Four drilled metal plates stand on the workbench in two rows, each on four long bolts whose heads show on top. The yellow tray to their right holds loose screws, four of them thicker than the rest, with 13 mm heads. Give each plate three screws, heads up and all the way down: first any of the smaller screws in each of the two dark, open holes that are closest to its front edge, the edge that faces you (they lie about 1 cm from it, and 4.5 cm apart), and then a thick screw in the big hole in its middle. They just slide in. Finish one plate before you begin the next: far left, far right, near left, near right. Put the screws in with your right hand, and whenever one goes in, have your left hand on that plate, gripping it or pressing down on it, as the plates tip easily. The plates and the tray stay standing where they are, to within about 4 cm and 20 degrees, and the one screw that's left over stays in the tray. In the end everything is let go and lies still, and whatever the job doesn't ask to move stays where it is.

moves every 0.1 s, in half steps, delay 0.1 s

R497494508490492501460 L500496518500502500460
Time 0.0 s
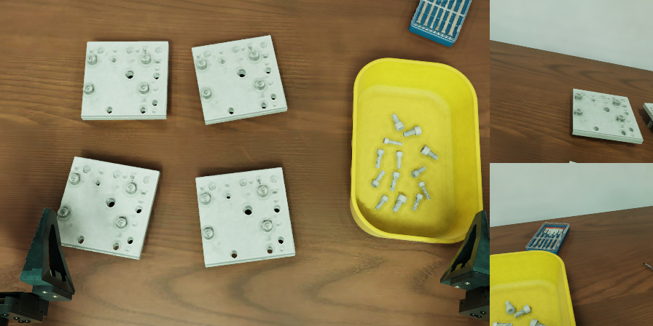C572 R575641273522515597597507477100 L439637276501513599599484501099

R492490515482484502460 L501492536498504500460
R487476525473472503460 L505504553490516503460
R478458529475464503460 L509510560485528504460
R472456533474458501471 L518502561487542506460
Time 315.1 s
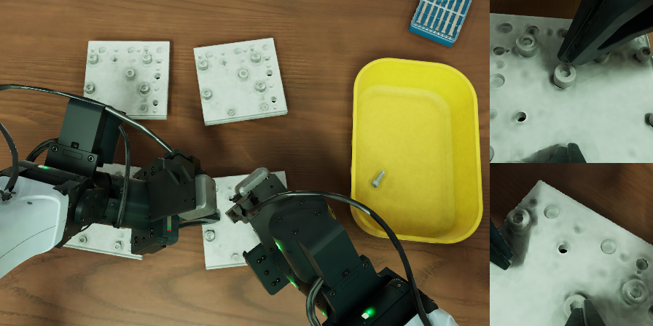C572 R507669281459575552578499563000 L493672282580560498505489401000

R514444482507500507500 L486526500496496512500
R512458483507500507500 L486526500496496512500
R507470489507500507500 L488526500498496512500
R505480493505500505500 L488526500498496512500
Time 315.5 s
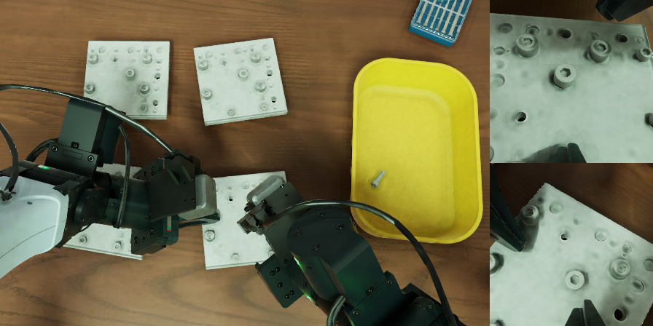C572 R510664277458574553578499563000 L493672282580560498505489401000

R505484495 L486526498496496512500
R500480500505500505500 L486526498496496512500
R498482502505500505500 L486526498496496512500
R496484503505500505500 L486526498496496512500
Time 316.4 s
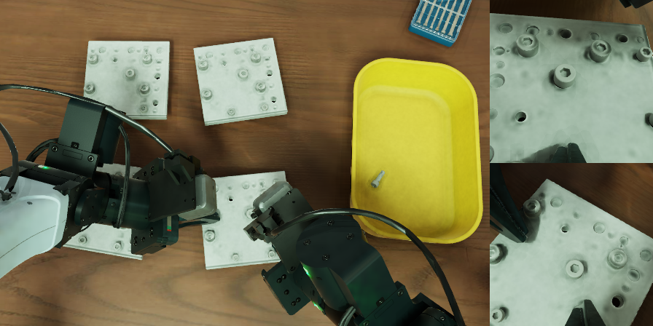C572 R511663277458573553578499563000 L493672282580560498505489401000

R498492504 L486526500496496512500
R498494504 L486526498496496512500
R498494504 L486526498496496512500
R498494504 L486526500496496512500
R498496502 L486526500496496512500
R498496502 L488526500498496512500
R499496504 L488526500496496512500
R499496504 L486526498496496512500
R498496502 L486526498496496512500
R496496499 L486526500496496512500
R498496502 L486526500496496512500
R500496502 L488526500498496512500
L488526500498496512500
R498496502 L486526498496496512500
L486526498496496512500
L486526498496496512500
L486526498496496512500
R506472497502498500540 L486526498496496512500
R517448492502498500540 L486526500496496512500
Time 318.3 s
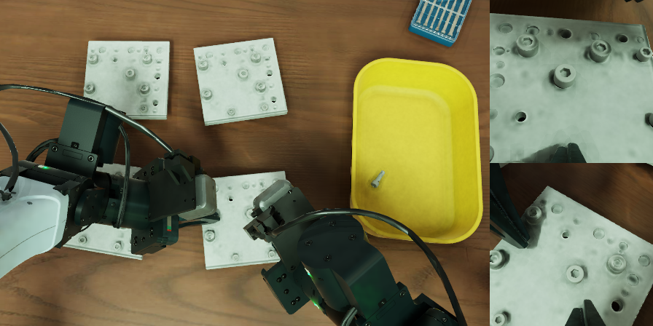C572 R511660276457573553578500563029 L493672282580560498505489401000

R530444488502498500521 L486526500496496512500
R536458490 L488526500498496512500
R538482489 L488526500498496512500
R532494486 L486526498496496512500
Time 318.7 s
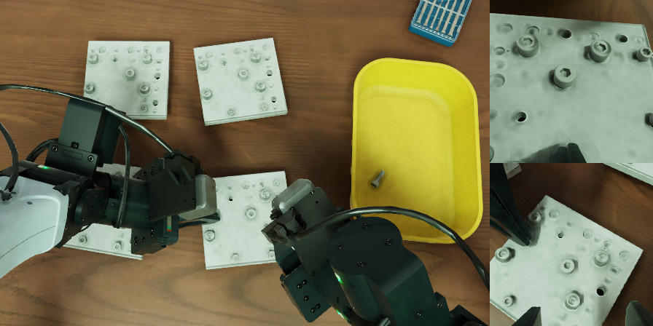C572 R516652274456571555578500562039 L493672282580560498505489401000

R528500485 L486526498496496512500
R524504487 L486526498496496512500
R524510489 L486526498496496512500
R524514489 L486526498496496512500
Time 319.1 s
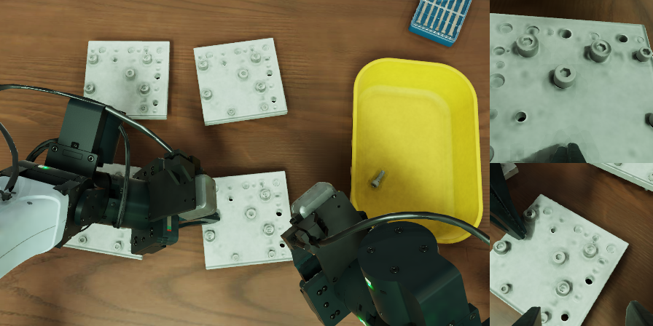C572 R519650273455571555578500563039 L493672282580560498505489401000

R524516487 L486526500496496512500
R524518485497498496500 L486526500496496512500
R520522486495498495500 L488526500498496512500
R516526486495500493500 L488526500498496512500
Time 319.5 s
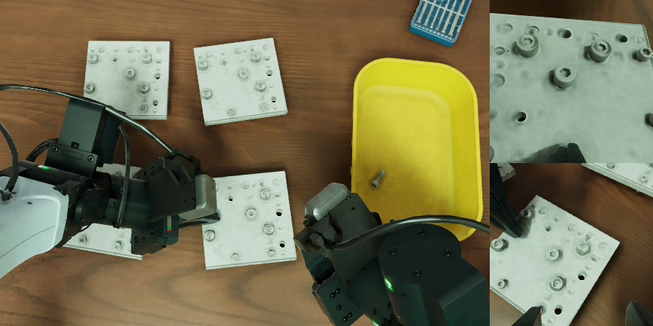C572 R521647273455569557578500563039 L493672282580560498505489401000

R514534486493500493500 L486526498496496512500
R514532488493500493500 L486526498496496512500
R512534487491500493500 L486526498496496512500
R511536489491500493500 L486526498496496512500
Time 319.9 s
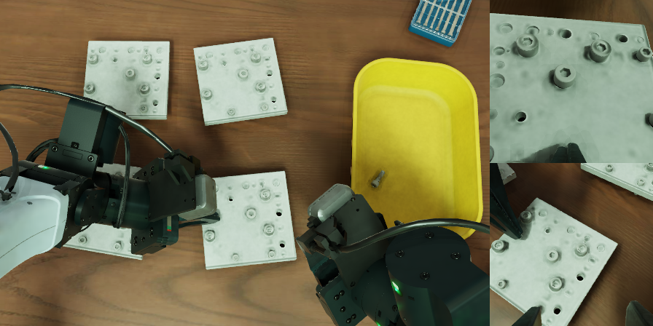C572 R522648272455569556578500563039 L493672282580560498505489401000

R509528491493500493500 L486526498496496512500
R509520495495500495500 L486526500496496512500
R504510499 L486526500496496512500
R502506500 L488526500498496512500
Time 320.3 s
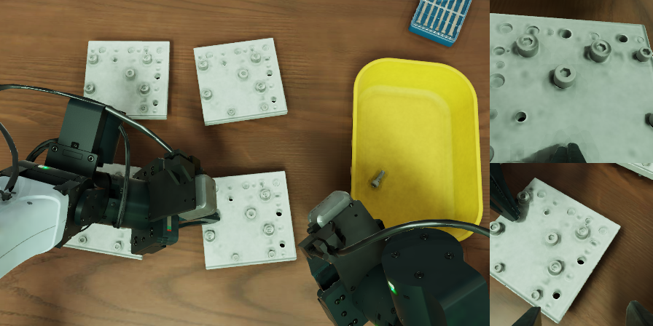C572 R523651271457572554578500563039 L493672282580560498505489401000

L488526500498496512500
L486526498496496512500
L486526498496496512500
L486526498496496512500
L494500503503498504500
L501474508508500499500
L502450512517500496500
L505424521527500493500
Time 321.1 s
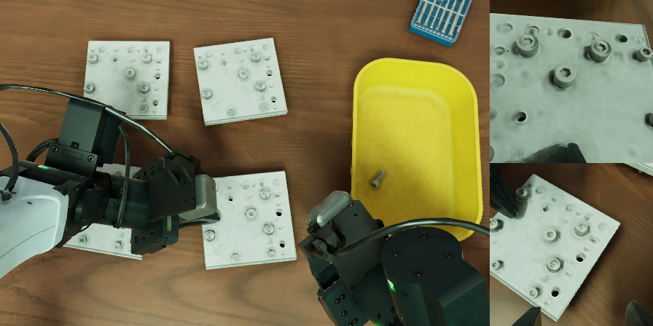C572 R523651271457572554578500563039 L493672282579561498506489401000

L507404523534500490500
L510396519534502488500
L503406510521502491540
L497414506509502493540
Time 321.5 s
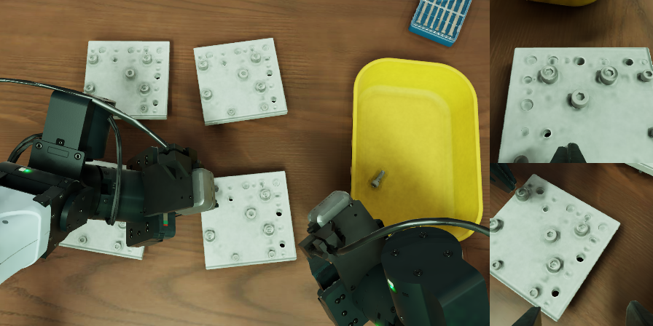C572 R523651271457572554578500563039 L493662284579561505506500400018

L482418512505502493521
L471414521507502491500
L471422524511502489500
L481430524518504488500
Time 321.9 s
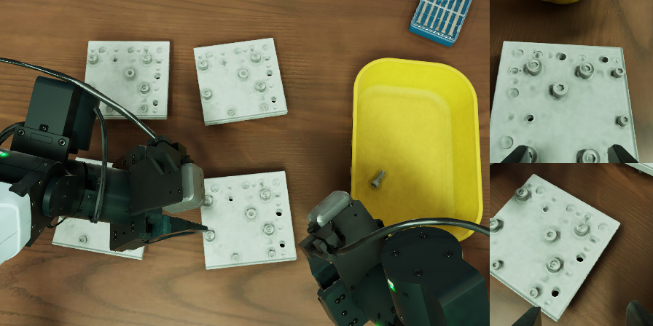C572 R523651271457572554578500563039 L488657282577563500507491401039

L492438519518504486500
L498446518518504486500
L502448518516502486500
L504448519516502486500
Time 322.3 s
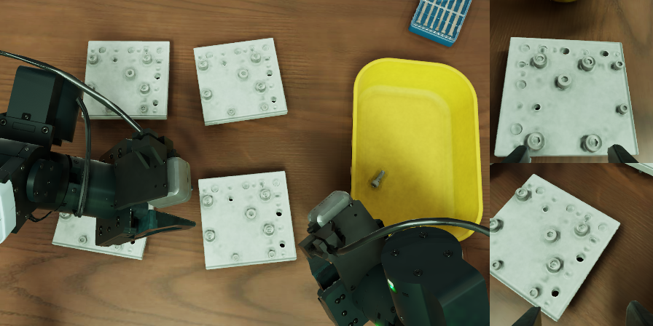C572 R523651271457572554578500563039 L487656283577563499506492400039

L504450517514502486500
L504450517514500488500
L504456513511500489500
L503470506507500493500
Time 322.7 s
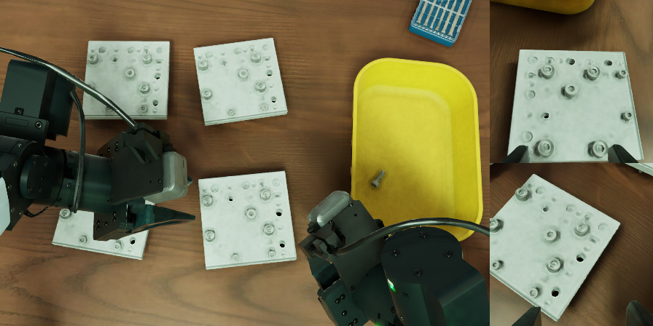C572 R523651271457572554578500563039 L487651284580560502505497400039

L501486504
hold
hold
hold
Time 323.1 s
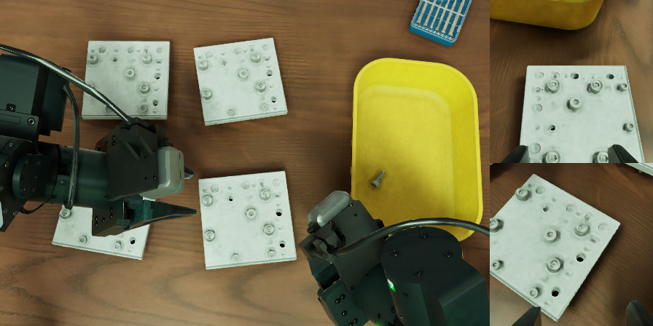C572 R523651271457572554578500563039 L487649285581558503505498400039

hold
hold
hold
hold
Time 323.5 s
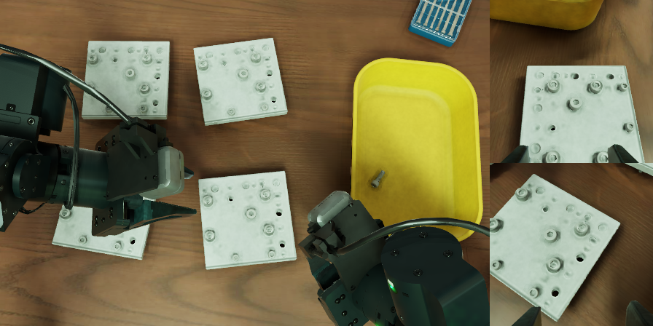C572 R523651271457572554578500563039 L487649285581558503505498400039

hold
hold
hold
hold
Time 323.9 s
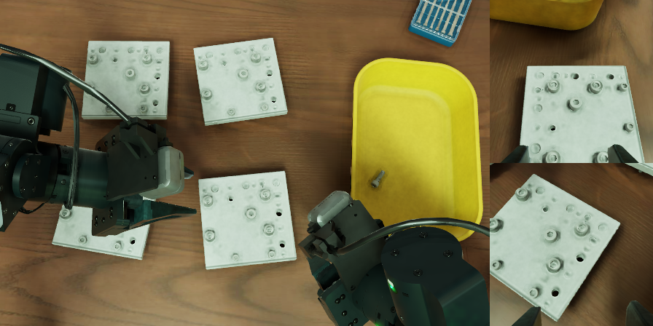C572 R523651271457572554578500563039 L487649285581558503505498400039

hold
hold
hold
hold
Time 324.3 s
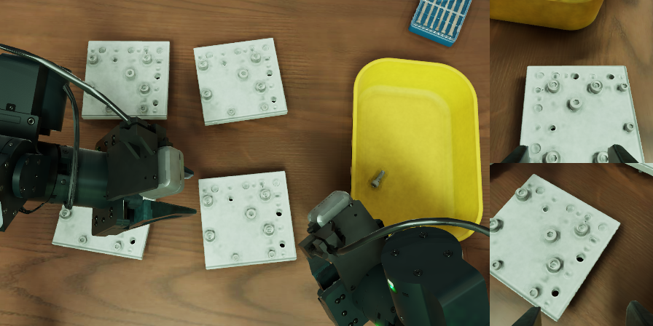C572 R523651271457572554578500563039 L487649285581558503505498400039

done
